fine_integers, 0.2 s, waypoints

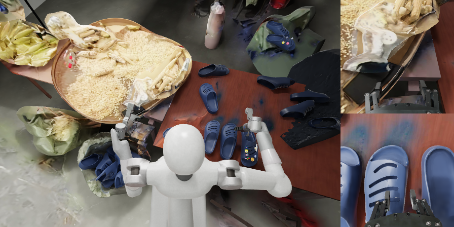R 384 -433 120, 27 6 -96, -15 -98 -10, 37. L 462 317 203, 78 -22 -58, -27 -96 0, 70. Camera -155 39 1390, 47 3 -88, 3 -100 -2
38423,-43311,12014,-30255,2413,-4015,3723,46192,31674,20284,26619,-3744,13721,7040

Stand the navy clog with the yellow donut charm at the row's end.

37319,-47023,11974,-30930,1412,-3611,3832,46192,31674,20285,26619,-3744,13721,7040
